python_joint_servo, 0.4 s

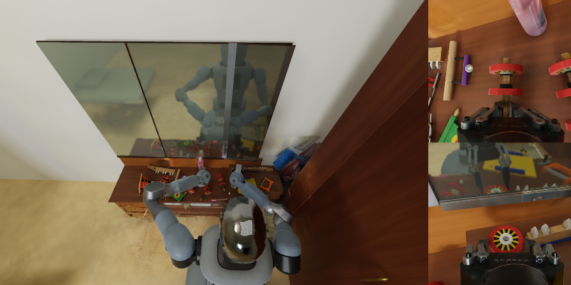R joints -19 72 -25 83 80 -23 70, 670 -101 108, 73 -15 -67, -21 -98 0, 59. L joints -13 -51 70 -86 -129 35 -73, 546 274 46, 28 35 -89, -6 -92 -38, 12. Camera -124 76 1340, 66 2 -75, 3 -100 0
right.servo_j([-0.328, 1.257, -0.434, 1.441, 1.401, -0.404, 1.213])
right.gripper.move(0.059)
left.servo_j([-0.230, -0.889, 1.226, -1.508, -2.247, 0.605, -1.265])
left.gripper.move(0.012)

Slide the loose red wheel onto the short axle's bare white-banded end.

right.servo_j([-0.316, 1.253, -0.432, 1.463, 1.418, -0.414, 1.235])
right.gripper.move(0.018)
left.servo_j([-0.291, -0.898, 1.314, -1.512, -2.278, 0.569, -1.228])
left.gripper.move(0.000)
